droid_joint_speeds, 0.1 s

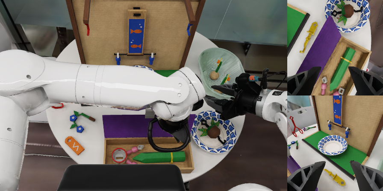R joints -135 -25 133 -122 56 30 34, 387 -267 253, 67 58 -47, 65 -76 0, 37. L joints 3 -83 0 -103 -152 51 76, 294 -151 201, 19 -22 -96, -87 -48 -7, 42. Camera 3 -3 847, 53 -8 -84, -6 -100 6

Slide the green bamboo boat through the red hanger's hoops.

[0.00, 0.00, 0.00, 0.00, 0.00, 0.00, 0.00, 0.47, -0.10, -0.22, 0.40, 0.18, 0.28, 0.33, -0.55, 0.39]
